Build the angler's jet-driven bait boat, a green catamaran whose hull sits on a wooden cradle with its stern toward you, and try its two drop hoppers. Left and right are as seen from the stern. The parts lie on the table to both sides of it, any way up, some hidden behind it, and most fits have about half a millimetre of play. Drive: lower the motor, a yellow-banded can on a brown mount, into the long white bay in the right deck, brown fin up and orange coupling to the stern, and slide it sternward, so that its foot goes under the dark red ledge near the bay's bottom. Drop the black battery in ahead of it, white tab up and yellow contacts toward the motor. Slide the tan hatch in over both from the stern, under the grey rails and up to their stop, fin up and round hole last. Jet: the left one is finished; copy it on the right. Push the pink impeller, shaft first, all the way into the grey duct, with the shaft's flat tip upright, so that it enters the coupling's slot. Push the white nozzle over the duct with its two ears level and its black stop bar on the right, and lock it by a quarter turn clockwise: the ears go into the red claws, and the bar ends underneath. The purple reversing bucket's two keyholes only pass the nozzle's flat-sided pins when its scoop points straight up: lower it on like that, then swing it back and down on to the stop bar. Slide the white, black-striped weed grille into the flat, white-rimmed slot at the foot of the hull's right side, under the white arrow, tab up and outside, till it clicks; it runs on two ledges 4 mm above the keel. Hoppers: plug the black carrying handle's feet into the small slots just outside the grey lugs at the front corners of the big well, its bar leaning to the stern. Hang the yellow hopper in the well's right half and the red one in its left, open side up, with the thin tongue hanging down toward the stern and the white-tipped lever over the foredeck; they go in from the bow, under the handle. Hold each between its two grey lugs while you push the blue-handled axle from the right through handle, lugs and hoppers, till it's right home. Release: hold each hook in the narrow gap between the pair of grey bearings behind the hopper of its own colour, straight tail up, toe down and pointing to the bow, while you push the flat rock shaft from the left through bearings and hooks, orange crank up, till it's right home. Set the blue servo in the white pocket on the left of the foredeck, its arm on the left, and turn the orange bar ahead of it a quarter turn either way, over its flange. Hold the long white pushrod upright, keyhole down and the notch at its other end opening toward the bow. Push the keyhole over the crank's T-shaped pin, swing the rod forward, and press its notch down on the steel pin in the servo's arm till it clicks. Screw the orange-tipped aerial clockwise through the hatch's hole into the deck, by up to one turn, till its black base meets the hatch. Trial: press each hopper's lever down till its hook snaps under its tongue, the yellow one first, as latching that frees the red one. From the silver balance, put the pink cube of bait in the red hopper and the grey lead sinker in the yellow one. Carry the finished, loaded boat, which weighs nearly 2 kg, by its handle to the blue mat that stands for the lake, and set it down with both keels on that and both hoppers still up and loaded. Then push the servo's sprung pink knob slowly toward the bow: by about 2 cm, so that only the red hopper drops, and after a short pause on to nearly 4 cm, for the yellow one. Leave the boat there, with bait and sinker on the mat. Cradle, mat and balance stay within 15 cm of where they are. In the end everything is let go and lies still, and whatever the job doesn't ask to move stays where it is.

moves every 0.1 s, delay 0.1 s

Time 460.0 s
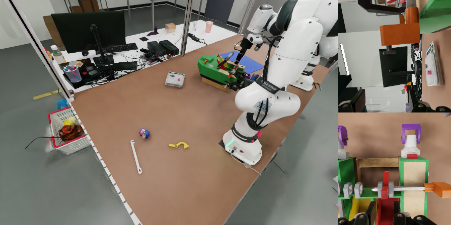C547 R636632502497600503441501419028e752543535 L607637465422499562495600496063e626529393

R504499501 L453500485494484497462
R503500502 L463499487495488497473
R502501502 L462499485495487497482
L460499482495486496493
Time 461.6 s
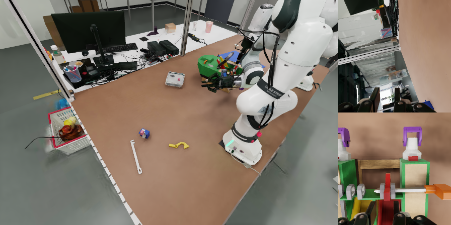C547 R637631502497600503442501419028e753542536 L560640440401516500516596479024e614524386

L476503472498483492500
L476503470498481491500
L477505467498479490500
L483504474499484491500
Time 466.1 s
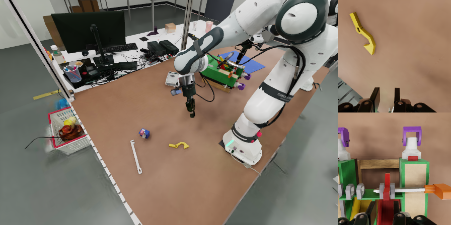C547 R637631502497600503442500419028e753542536 L543658384524578443535548581024e595522371

L492510488511476500500
L490510487511476501500
L489510486511477502500
L488510483511477503500
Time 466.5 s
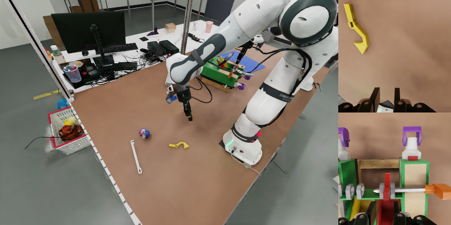C547 R637631502497600503442500419028e753542536 L539661381536585462513536592024e594522367

L488510481511476503500
L489511478510476504500
L489511475510476505500
L489511472509476506500
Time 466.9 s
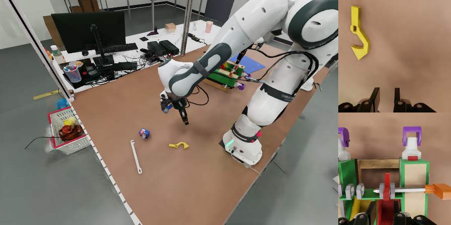C547 R637631502497600503442500419028e753542536 L533663376538591483488523596024e594522363

L489511470509476507500
L490510468508477507500
L493509469507480506500
L496508474506483505500
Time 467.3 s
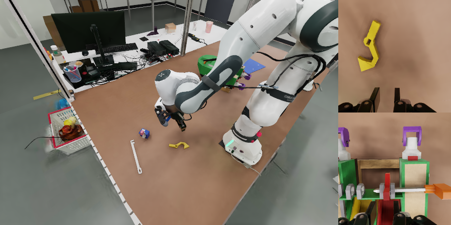C547 R637631502497600503442500419028e753542536 L527665366532595501463511592024e594522359

L499508479504486504500
L501507483503489503500
L503507486502491502500
L504506489501493501500
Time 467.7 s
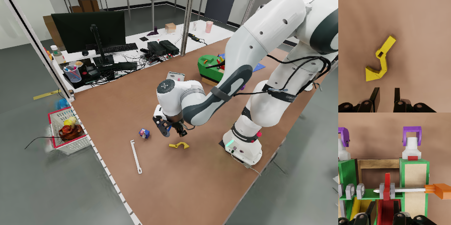C547 R637631502497600503442500419028e753542536 L524666359525596510450504587024e596522356

L504506491501494500500
L504506492501494500500
L504506492501495500500
L505507491501495500500
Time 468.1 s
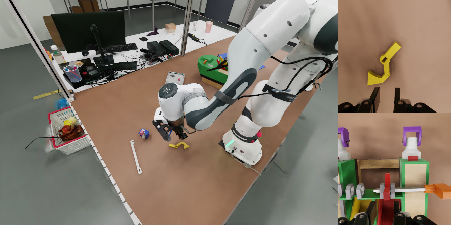C547 R637631502497600503442500419028e753542536 L522666356521597513445501584024e596522355

L506507492500496500500
L507507495500497499500
L508506498
L508505500
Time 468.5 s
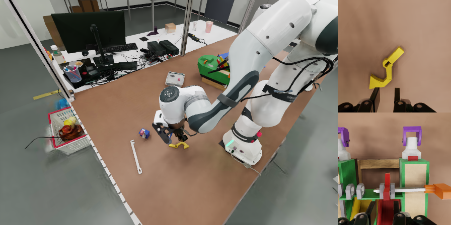C547 R637631502497600503442501419028e753542536 L522667354519597515443499582024e597522354

L508505500
L508505500
L507505500
L504503500
L502502500
